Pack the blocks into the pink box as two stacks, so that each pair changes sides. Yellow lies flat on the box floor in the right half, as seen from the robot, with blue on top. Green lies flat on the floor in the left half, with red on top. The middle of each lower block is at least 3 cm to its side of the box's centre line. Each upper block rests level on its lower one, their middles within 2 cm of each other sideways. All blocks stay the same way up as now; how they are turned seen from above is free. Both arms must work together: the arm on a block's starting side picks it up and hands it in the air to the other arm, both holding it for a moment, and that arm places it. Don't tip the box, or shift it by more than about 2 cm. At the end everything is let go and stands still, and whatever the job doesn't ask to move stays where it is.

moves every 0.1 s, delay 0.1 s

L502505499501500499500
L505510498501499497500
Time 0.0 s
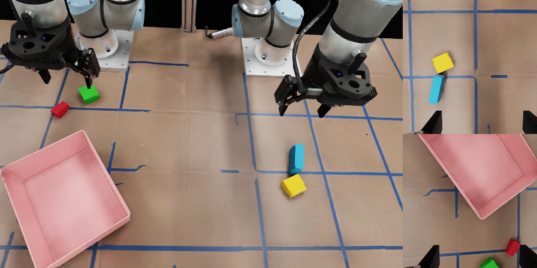C561 R434627350491599494400491503087 L567625332497600490400498501088

L511524494504498497500
L516537491506496498500
L524555487511493499500
L530568484515489500500
L534578482520486502500
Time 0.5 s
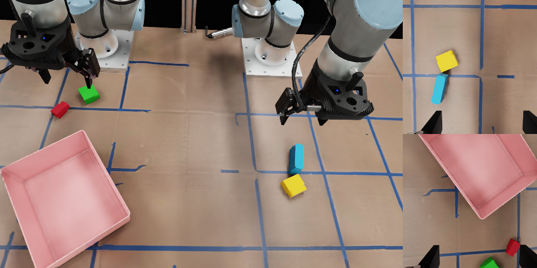C561 R434627350491599494400491503087 L571635329500600497400500497088

L536583482523484503500
L537585481525482504500
L536586481527481505500
L536587481527481506500
L535588481527481507500
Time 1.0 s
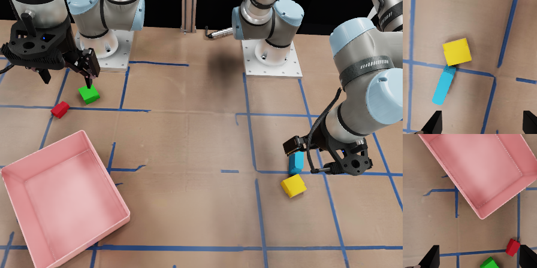C561 R434627350491599494400491503087 L582660323495598522402500479088

L533586482524483508500
L532584483522484508500
L527575486517487507500
L523567488514490505500
L516552492509493504500
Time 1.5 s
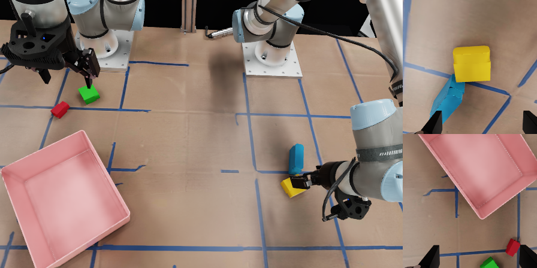C561 R434627350491599494400491503087 L591685318483589542407500463088

L511540494506495503500
L507526497504497502500
L504515498
L502508498
L501504499
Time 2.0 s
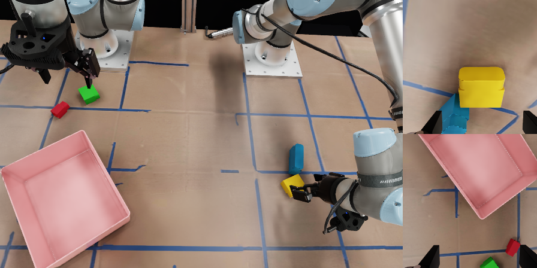C561 R434627350491599494400491503087 L594694317480587546408500460088

L500502499
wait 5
L499506500
L498512499
L498522499
L498530500
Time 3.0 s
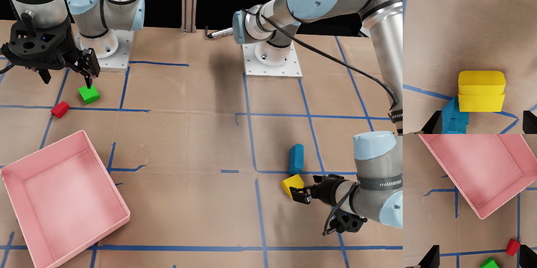C561 R434627350491599494400491503087 L594696316479586546409500459088

L498531500
L499529500
L499524501
L499520501
L499514501
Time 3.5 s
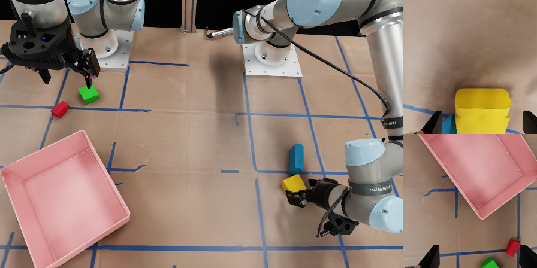C561 R434627350491599494400491503087 L594705316479586546409500459088

L499509501
L499505501500501500460
L499502500500501500460
L499500500500501500460
hold
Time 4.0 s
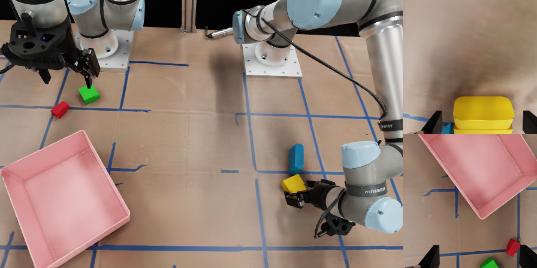C561 R434627350491599494400491503087 L593707316480586546408500460074

L500499500500500499460
L500499500500500499460
L500499500500500500460
L501499500500500500460
hold
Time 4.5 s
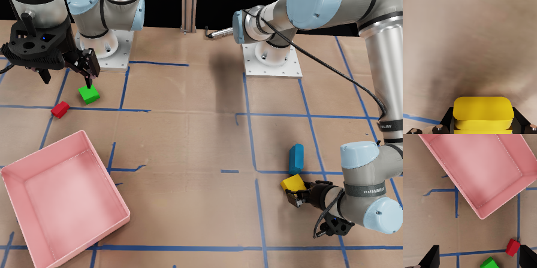C561 R434627350491599494400491503087 L593707317480586546408500460062

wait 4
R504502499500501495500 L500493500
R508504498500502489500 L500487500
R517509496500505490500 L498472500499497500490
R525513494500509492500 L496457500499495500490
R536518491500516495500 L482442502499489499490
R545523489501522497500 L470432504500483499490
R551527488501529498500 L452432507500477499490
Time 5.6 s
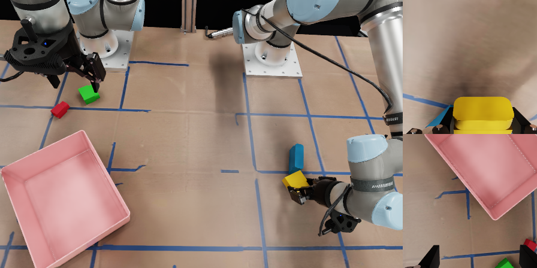C561 R441630348499600494401499513087 L591696317477586545411500455058

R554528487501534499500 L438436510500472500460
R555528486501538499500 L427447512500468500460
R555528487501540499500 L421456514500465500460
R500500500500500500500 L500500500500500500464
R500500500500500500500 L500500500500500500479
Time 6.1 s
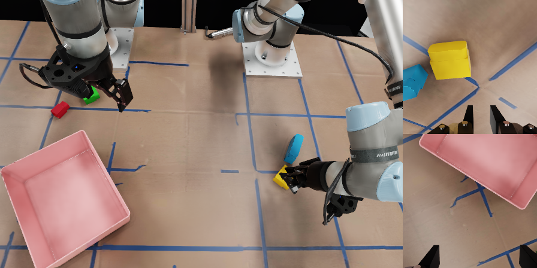C561 R456639344498600496411500546087 L573680320466587536428501431013

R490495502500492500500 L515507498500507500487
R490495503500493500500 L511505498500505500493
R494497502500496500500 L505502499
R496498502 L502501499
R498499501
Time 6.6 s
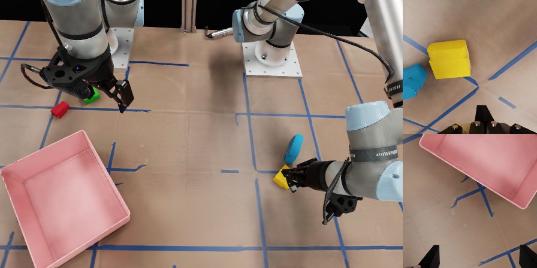C561 R454637345498600496409500541087 L576682320468587538424500435000

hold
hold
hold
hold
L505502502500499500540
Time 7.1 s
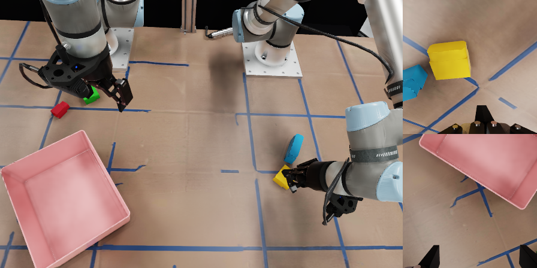C561 R454637345498600496408500540087 L576682319468587538424500435000

L510503504500499500540
L522511509500496501540
L533517514500494501540
L536524515500492500540
L535531515500491500540
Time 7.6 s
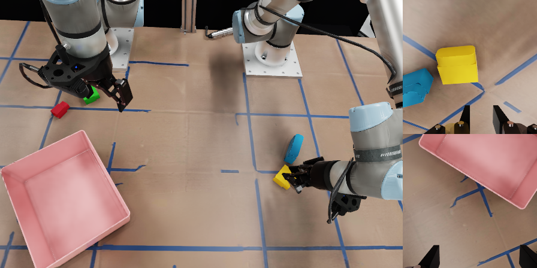C561 R454637345498600496409500541087 L582685322466586537426500433040

L526530511500493500540
L518527508500494500540
L510518505500496500536
L505512503500498500522
L502507502500499500509
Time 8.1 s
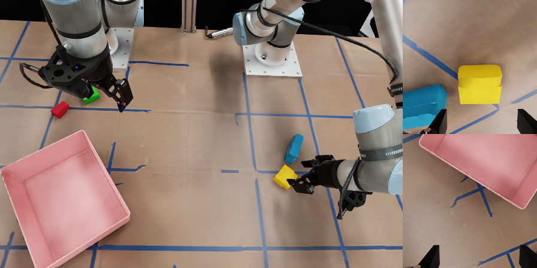C561 R454637345498600496409500541087 L589692324464587535430500428080

L500504501500499500507
L500502501
hold
hold
hold
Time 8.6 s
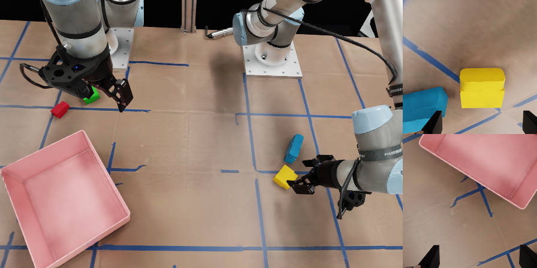C561 R454637345498600496409500540087 L589693324464587535431501428087

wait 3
L497503500
L494507500499498501500
L494517500
L494527501
L496531501
L498532501
